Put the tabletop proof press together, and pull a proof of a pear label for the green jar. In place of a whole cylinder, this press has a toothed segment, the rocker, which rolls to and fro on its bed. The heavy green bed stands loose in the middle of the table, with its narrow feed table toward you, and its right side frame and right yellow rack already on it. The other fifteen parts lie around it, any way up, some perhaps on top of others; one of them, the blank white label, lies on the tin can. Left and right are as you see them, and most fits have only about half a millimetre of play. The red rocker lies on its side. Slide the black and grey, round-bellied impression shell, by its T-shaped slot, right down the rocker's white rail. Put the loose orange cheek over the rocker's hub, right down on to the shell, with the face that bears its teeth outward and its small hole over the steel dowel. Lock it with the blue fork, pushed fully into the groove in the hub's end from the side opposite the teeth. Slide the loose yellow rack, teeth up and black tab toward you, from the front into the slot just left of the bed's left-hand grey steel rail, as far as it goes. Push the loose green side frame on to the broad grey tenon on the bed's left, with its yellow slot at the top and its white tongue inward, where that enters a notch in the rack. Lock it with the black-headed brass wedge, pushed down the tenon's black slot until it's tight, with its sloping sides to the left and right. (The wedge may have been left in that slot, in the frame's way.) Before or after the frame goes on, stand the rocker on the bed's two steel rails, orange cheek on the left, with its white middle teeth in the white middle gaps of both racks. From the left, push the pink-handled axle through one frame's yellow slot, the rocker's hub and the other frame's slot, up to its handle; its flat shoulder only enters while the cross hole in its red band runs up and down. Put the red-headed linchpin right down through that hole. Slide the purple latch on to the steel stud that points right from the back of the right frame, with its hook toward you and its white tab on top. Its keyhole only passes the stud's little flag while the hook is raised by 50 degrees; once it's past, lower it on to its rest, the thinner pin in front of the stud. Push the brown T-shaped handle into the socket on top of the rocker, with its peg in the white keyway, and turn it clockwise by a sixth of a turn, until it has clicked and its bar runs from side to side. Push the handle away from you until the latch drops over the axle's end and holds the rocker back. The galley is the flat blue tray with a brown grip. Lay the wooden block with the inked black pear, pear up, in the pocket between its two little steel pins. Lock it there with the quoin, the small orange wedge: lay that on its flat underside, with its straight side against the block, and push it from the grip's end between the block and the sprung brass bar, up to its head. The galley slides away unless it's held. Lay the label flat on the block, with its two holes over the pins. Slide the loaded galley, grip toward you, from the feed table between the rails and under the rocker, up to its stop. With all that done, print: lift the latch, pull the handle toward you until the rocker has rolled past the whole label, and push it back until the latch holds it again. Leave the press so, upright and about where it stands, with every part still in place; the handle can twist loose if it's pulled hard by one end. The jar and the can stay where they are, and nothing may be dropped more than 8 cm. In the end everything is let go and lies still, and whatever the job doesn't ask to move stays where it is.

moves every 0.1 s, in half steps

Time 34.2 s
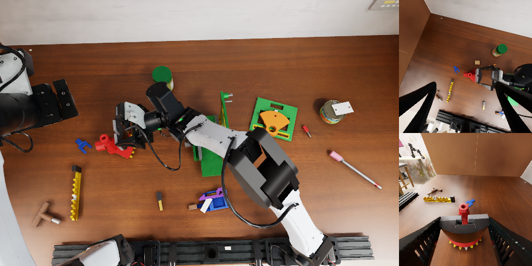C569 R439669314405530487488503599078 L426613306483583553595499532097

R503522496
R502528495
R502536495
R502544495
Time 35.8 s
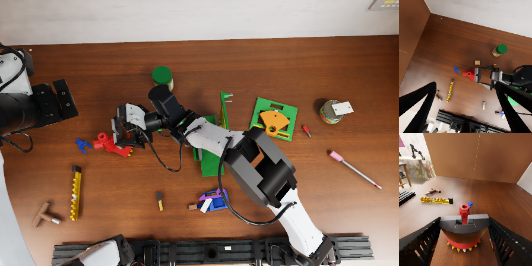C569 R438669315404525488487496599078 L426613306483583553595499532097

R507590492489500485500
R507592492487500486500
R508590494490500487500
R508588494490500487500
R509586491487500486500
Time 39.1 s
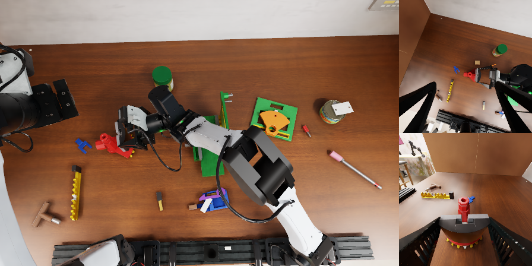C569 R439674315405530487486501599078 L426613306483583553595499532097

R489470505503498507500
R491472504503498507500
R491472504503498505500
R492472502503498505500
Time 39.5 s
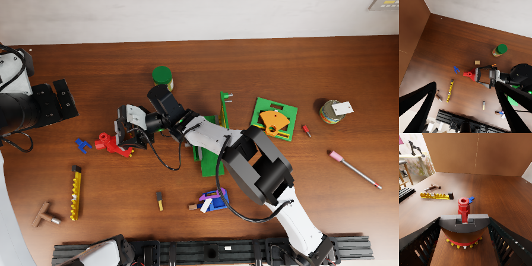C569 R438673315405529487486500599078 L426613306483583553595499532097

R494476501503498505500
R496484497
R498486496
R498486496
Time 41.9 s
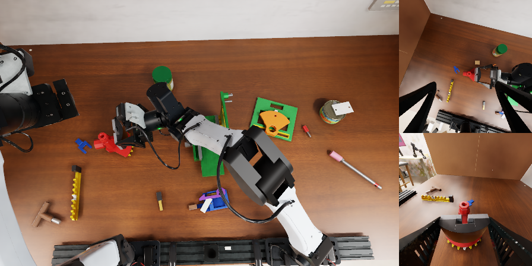C569 R438671315405528486485499599078 L426613306483583553595499532097

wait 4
R500504500
R502506499
R502510499
R503516496
R503526496
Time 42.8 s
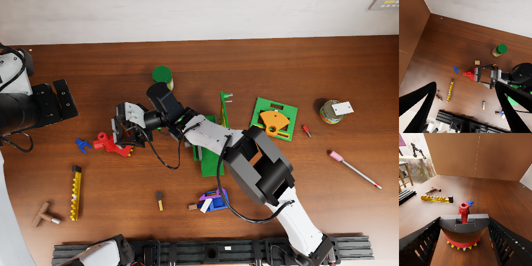C569 R438670316405527487485498599078 L426613306483583553595499532097

R503538496
R505550496496500495500
R506560495495500494500
R508572494492500493500
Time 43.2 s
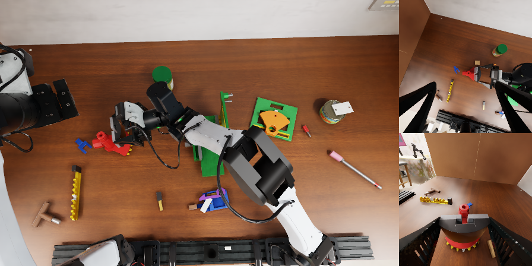C569 R437668316404524487485494599078 L426613306483583553595499532097

R508582494491500491500
R510594493490502489500
R510604493487502486500
R512606492486502484500
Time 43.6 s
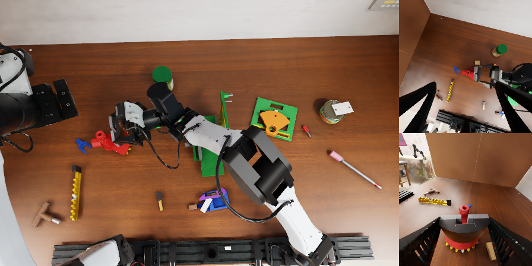C569 R437668316403522487485492599078 L426613306483583553595499532097

R512606492486502484500
R512608492486502484500
R512612492486502484500
R514616491485502483500
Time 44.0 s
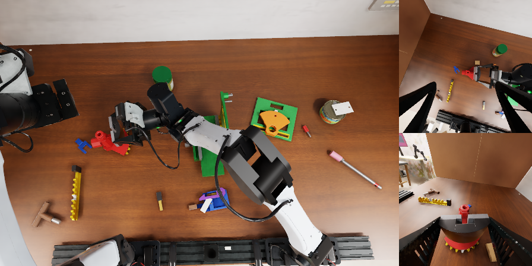C569 R436668316403521487485491598078 L426613306483583553595499532097

R514612491485502483500
R514610491485502483500
R514610491485502483500
R514610491485502483500
R514610491485502483500
R514610491485502483500
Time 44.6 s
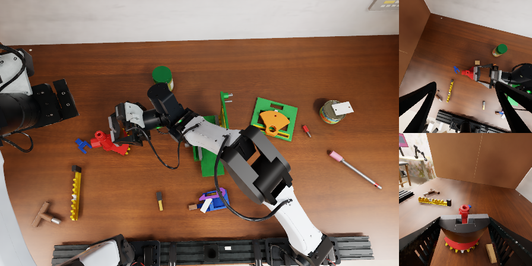C569 R436668316403520486484491598078 L426613306483583553595499532097

R514608493484504481500
R514606493484504481500
R514606493484504481500
R514604491484504481500
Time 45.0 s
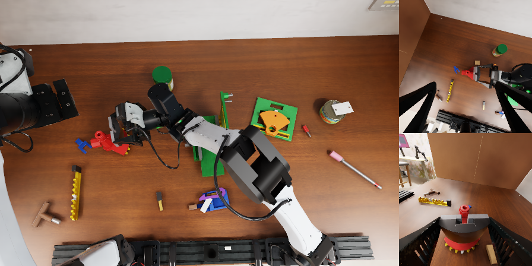C569 R436668316403520486484491598078 L426613306483583553595499532097

R515604490484504481500
R514604491484504481500
R514604491484504481500
R514604491484504481500
R515604490484504481500
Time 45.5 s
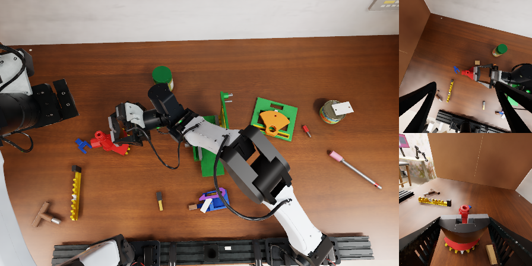C569 R436668316403519486484490598078 L426613306483583553595499532097

R515602490483504479500
R514604491483504479500
R514602491484504481500
R514600491484504481500
R500500500500500500500
hold
R500506500
R501508502
R499506503495502494500
R497506504490500489500
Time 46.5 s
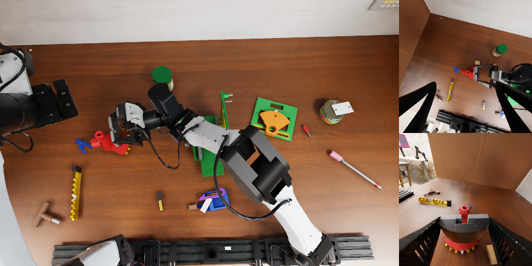C569 R436668316403520486484492598078 L426613306483583553595499532097

R494502505489500485500
R494500505490500485500
R489484510
R487472510
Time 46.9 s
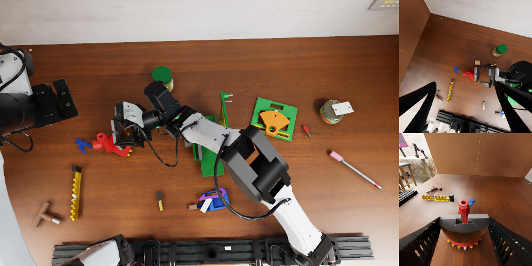C569 R437672316406529484483502599078 L426613306483583553595499532097

R489474510506500504500
R489474510507500506500
R491474509507502506500
R492474506507502506500
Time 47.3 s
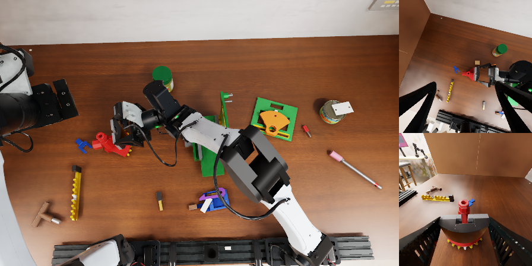C569 R436672316406529484484502599078 L426613306483583553595499532097

R493476508504500505500
R494476507504500505500
R497482504
R502494499
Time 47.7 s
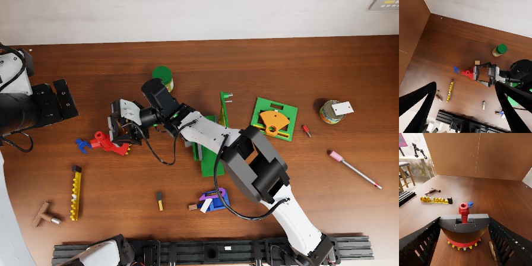C569 R435670317405528484484500599078 L426613306483583553595499532097

R502496499
R502496499
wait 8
R502500499
R502502499
R504504498
R504508498
R504516498
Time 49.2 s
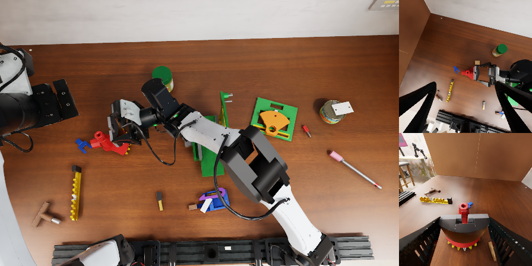C569 R435669317405527485484499599078 L426613306483583553595499532097

R504522498
R504530498
R504540498
R504548498496502495500
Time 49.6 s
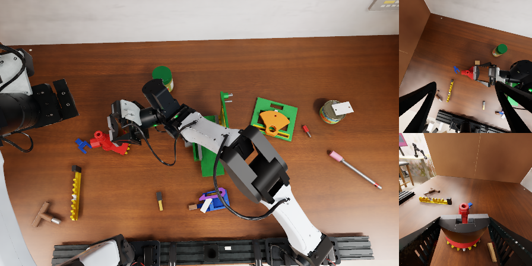C569 R435669317405526485484497599078 L426613306483583553595499532097

R505558497495502494500
R505566497492500493500
R505574497492500493500
R505580497492502493500
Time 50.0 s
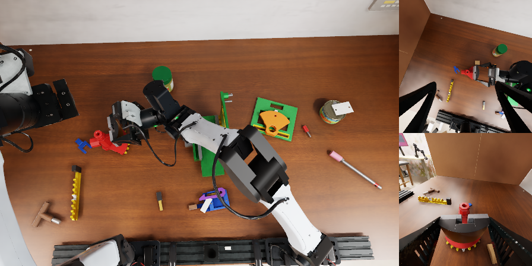C569 R435670317404524485483495598078 L426613306483583553595499532097

R505586497491502491500
R507586497490502487500
R508592498490502487500
R508598498489502485500
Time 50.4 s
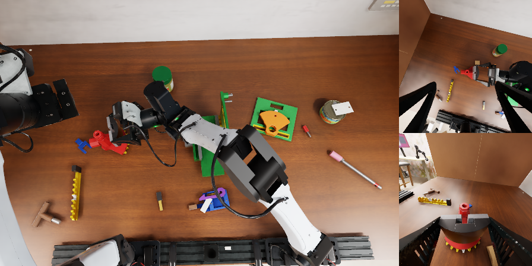C569 R434669317404522485483494598078 L426613306483583553595499532097

R508602498489504485500
R508606498490504485500
R508608498488504484500
R510610498488504484500
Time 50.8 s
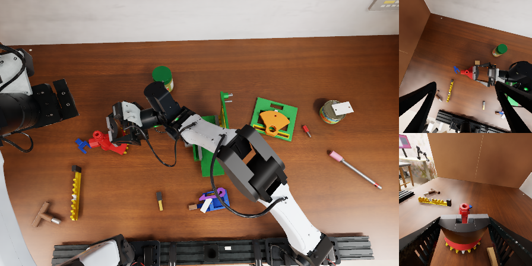C569 R434669317404521484482493598078 L426613306483583553595499532097

R510606498487504482500
R511602499487504482500
R511602499489504481500
R511602499489504481500
R510602498489504481500
R511602499489504481500
R511602499489504481500
R511598499490504483500
R511598499490504483500
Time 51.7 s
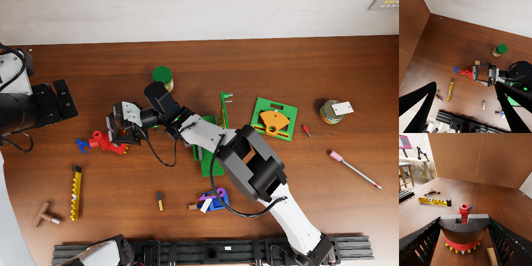C569 R434669317404520483482493598078 L426613306483583553595499532097

R510598498490504483500
R510596498490506483500
R510596498490506483500
R510596498490506483500
R510596498490506483500
R510596498490506483500
R510596498490506483500
R510596498490506483500
R500500500500500500500
hold
R500506500
R500506500
R500506500496500495500
R499506503491500491500
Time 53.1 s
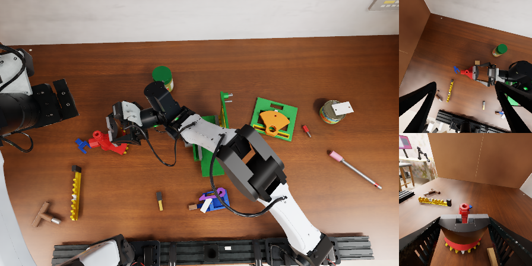C569 R434670317404522483482494598078 L426613306483583553595499532097

R497506504490500489500
R495506504491500491500
R490486507
R492488506
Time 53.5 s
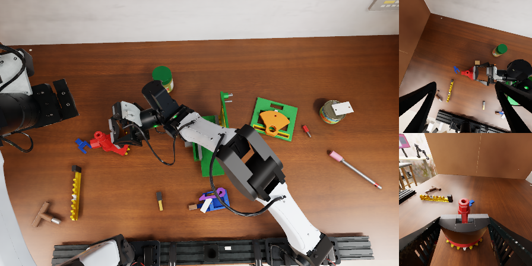C569 R434673317405527482482501598078 L426613306483583553595499532097

R492492506
R494494505
R494494505
R494494505
R494494505
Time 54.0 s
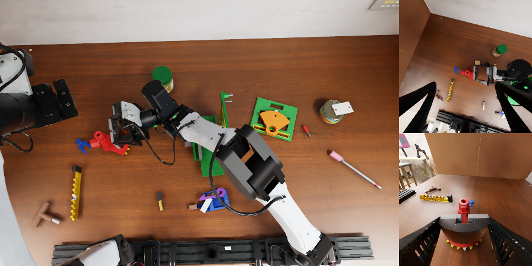C569 R434673317405527482482501598078 L426613306483583553595499532097

R494494505
R495494504
R496492502
R496490502
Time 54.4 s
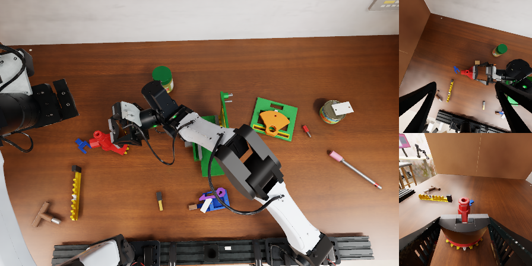C569 R434674317405527482482500598078 L426613306483583553595499532097

R496488502
R498488501
R498488501
R498490501
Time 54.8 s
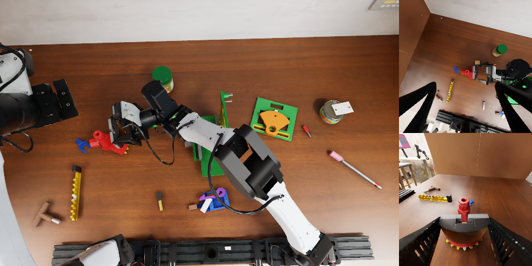C569 R434674317405527482482501598078 L426613306483583553595499532097

R498490501
R498490501
R498494501
R500500500
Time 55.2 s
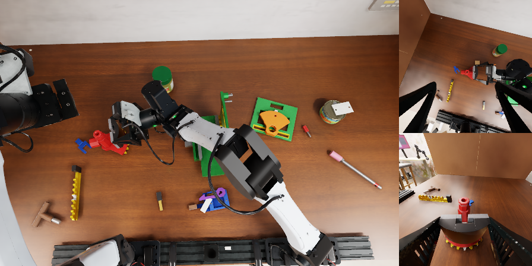C569 R434674318405527482482501598078 L426613306483583553595499532097

R500506500
R499514498
R501522497
R501528497
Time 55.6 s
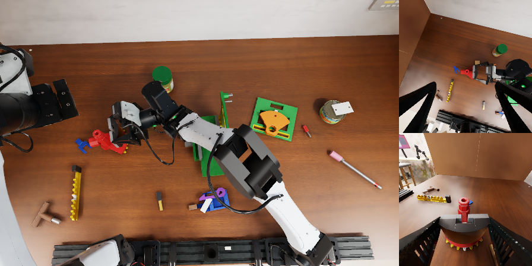C569 R433675318405525483482499598078 L426613306483583553595499532097

R503530496
R503530496
R503528496
R505528496
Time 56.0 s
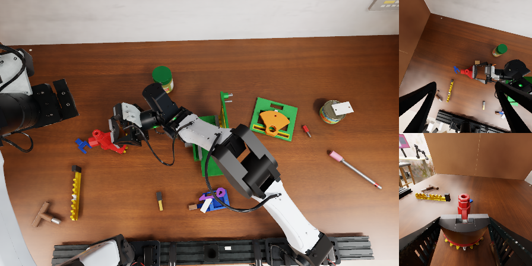C569 R433677318405525483482499598078 L426613306483583553595499532097

R504528494
R504530494
R504528494
R504528494
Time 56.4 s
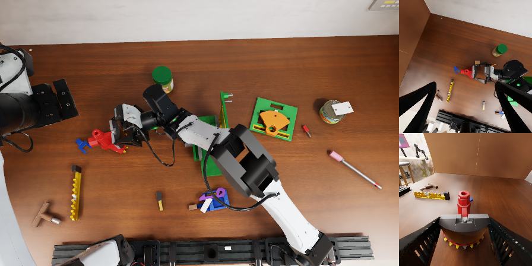C569 R433679318405525483482499598078 L426613306483583553595499532097

R504524494
R506522493
R506518493
R506516493
R506516493
R506516493
R506516493
R504516494
R504516494
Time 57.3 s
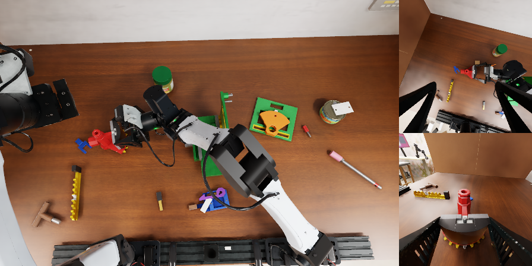C569 R433680318405525483482499598078 L426613306483583553595499532097

R505514496
R505514496
R503512496
R503508496
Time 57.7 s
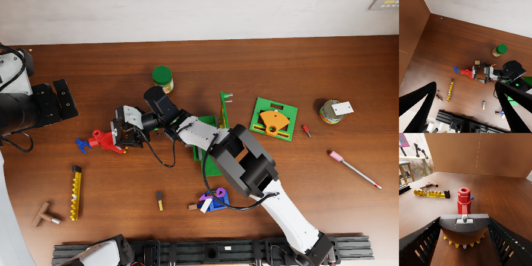C569 R433681318405526483482499598078 L426613306483583553595499532097

R501506497
R501506497
R501506497
R501506497
R501506497
R501506497
R501506497
R501506497
R501506497
R501504497
R502506499499500498518
R502504499499500498518
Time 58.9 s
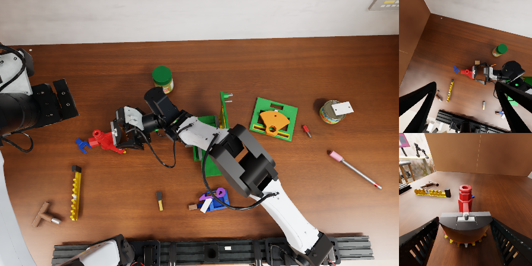C569 R434683317405527482482501598091 L426613306483583553595499532097

R498496501500500500509
R496476506504500505500
R494472507504500505500
R494474507506500504500
R499472507506500504500
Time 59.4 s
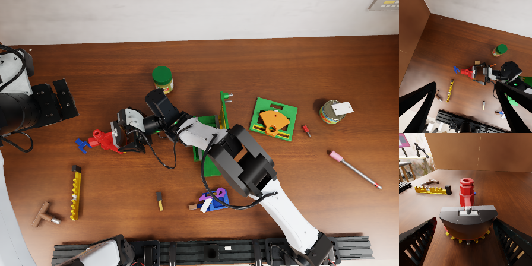C569 R434685317406528481481503598095 L426613306483583553595499532097

R501470506504500505500
R512464507504500505500
R523460511504502505500
R541454512506502504500
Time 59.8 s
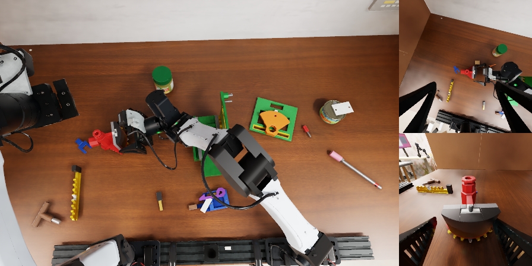C569 R436686316406529481481505598095 L426613306483583553595499532097

R553440515507504506500
R567420519507510506500
R571406519506516504500
R577384517505528502500
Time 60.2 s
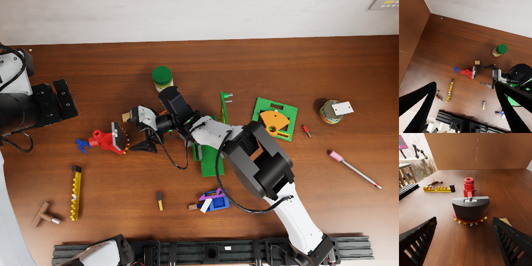C569 R446679316406530485486506599095 L426613306483583553595499532097

R580370515503538501500
R584364518499546498500
R585366522496554495500
R591386523494558492500
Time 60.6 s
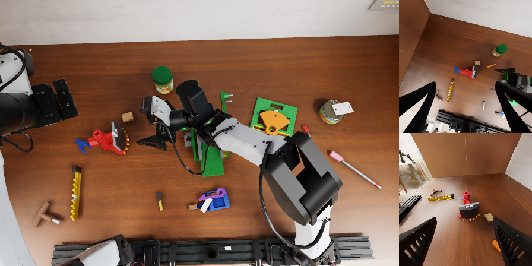C569 R459659315405531502505508600095 L426613306483583553595499532097

R594408522491560491500
R598436525490560489500
R601458525489562490500
R601478525490562489500
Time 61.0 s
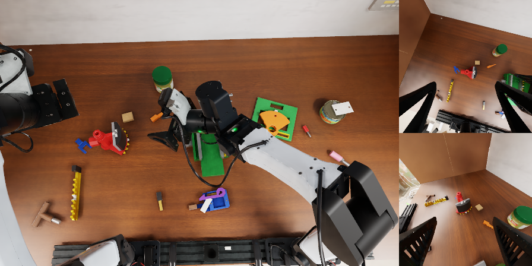C569 R473649315410537524530512595095 L426613306483583553595499532097

R601488523490562489500
R603494522491562491500
R607492520491564491500
R610494521491564491500
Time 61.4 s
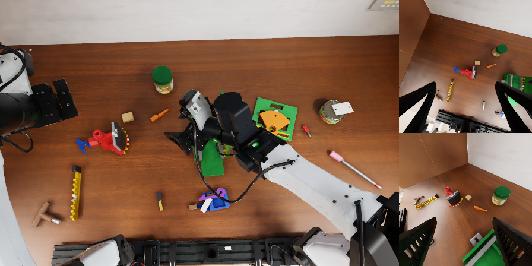C569 R487649314422545543554515583095 L426613306483583553595499532097

R610492521493564490500
R611492520493564490500
R612492518493564490500
R612492518494564492500
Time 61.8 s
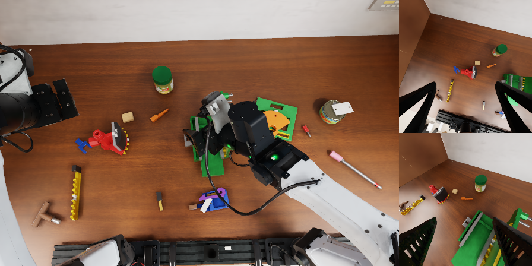C569 R502649313439553558575516564095 L426613306483583553595499532097

R614492517496564491500
R615494514496564491495
R617494513496564491495
R617496513496564491495
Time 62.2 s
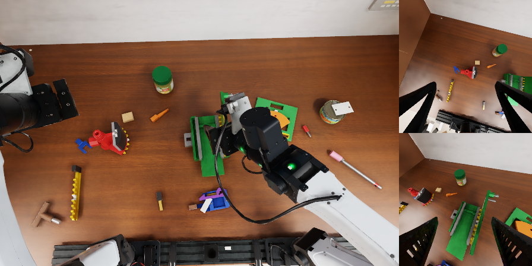C569 R517649313459560569590514541091 L426613306483583553595499532097

R616498511496564491495
R611514510498560490495
R608524509498558490495
R587524505498546492495
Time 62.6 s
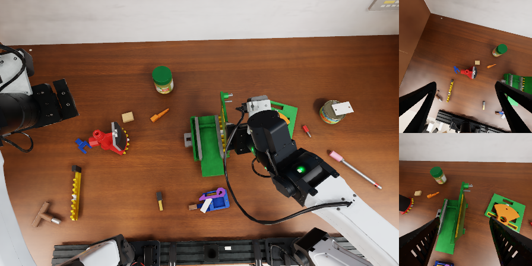C569 R531652313481565573598511517083 L426613306483583553595499532097

R579536503501542493495
R576546502501540493495
R578556501500540491495
R577558503501540493495
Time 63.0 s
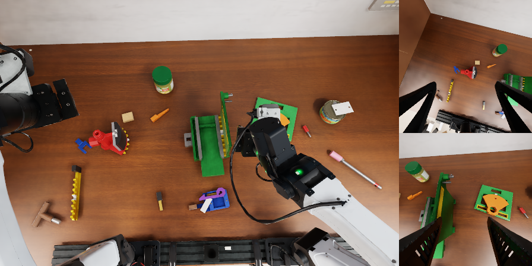C569 R539661312494568573600508501076 L426613306483583553595499532097

R575564504500540491495
R578572501498540490495
R563550501500532491495
R561546502500532491495
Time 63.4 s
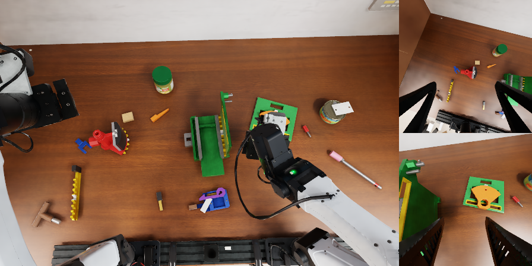C569 R547672311506570571599505487069 L426613306483583553595499532097

R559548508501530493495
R562556506498530492495
R556544502498526492495
R548534504501522493495
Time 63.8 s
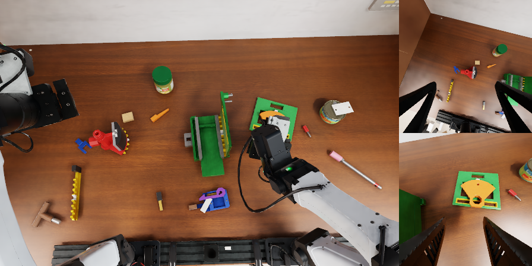C569 R553680312514572568597503477062 L426613306483583553595499532097

R542528509503520492495
R541528507503518492495
R537524504503516492495
R537518503503514492495
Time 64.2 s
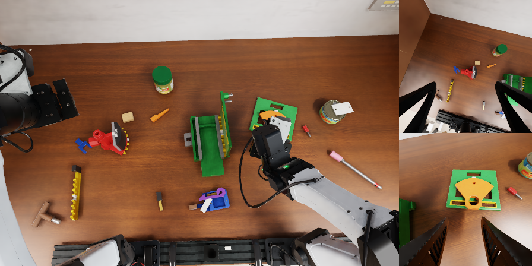C569 R555684314518572567596502472055 L426613306483583553595499532097

R532514502501514493500
R531512505501512493500
R528510509504510494500
R527510511504510494500
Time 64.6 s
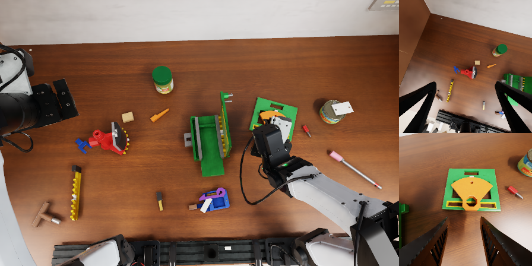C569 R557686315519572567595502470053 L426613306483583553595499532097

R525508506504508494500
R523506502501508493500
R522500500501506493500
R522500499501506493500
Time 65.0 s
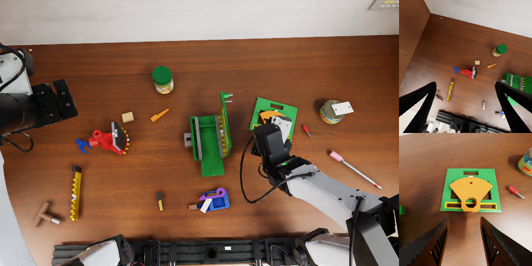C569 R557687315520572567595502469053 L426613306483583553595499532097

R520498500502506495500
R520498500502506495500
R517500499502504495500
R513500498502504495500
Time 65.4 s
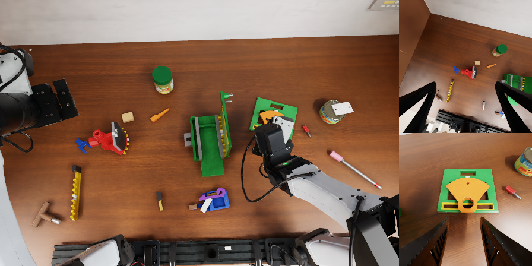C569 R559688315522571566595501467053 L426613306483583553595499532097

R508498498
R504498500
hold
hold
